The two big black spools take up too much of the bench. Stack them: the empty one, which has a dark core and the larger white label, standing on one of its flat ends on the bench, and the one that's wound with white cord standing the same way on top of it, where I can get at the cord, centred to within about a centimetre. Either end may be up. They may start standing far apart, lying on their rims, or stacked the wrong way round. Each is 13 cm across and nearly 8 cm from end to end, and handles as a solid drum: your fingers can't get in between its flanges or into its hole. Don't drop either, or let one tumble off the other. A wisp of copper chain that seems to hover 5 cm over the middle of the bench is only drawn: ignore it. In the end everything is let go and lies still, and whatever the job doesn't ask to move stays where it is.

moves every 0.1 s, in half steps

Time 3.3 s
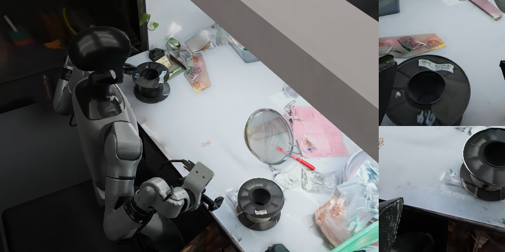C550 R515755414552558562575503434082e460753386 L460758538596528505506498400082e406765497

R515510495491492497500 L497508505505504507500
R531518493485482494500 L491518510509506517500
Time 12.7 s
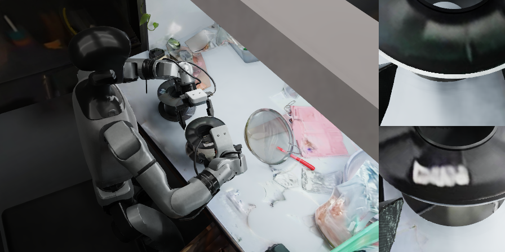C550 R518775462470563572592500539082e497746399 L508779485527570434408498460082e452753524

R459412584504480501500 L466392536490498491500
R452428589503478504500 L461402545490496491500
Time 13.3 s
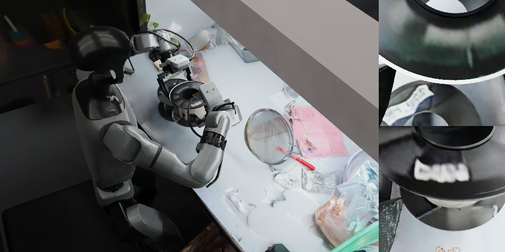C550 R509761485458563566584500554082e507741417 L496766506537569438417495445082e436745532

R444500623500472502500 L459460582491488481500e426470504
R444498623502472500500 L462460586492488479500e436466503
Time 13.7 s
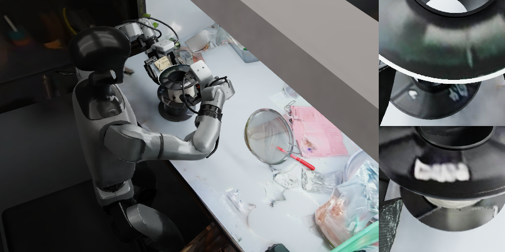C550 R501761507448563558575501566082e507738439 L484766525547567442426494433082e422741532

R464514577502482500500 L488474549494494479500
R469516560502486498500 L492478538499498482500e488482500
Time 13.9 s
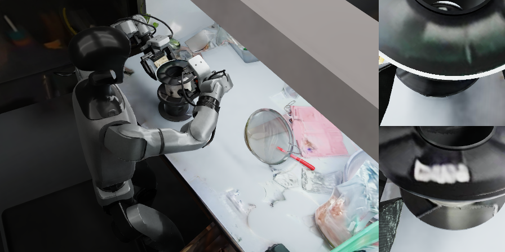C550 R500762513446563556573502568082e505737446 L482766531551566444429495430082e420740531

R478510536502490498500 L503478516499502484500e494482503
R479502522504492497500 L508480499498506486500
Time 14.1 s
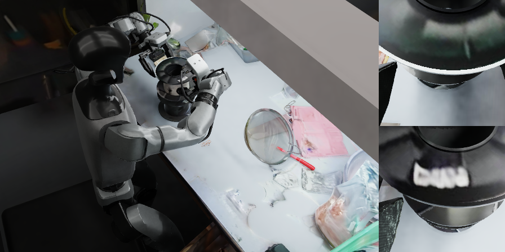C550 R499764515446563555572502569082e504736448 L481766533552565445429497429082e419738531

R486496511504494497500 L514480487494506487500
R484492511504492497500 L512482488496506490500
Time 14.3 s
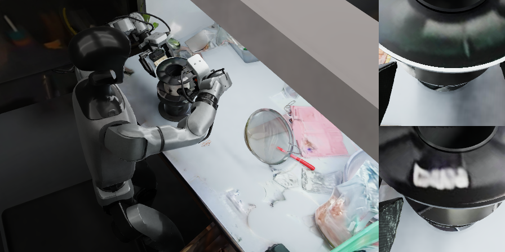C550 R499764515446563555572502569082e504736449 L481766533553565445429498429082e419738531

R481492509504492499500 L510482488496506490500
R482492511504492497500 L510482488496506490500
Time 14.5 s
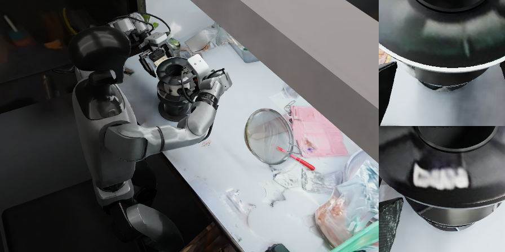C550 R499764515446563555572502569082e503736449 L481766533553565445429498429082e420738531

R482492511504494497500 L510482488496506490500
R482492511504494497500 L510482488496506490500
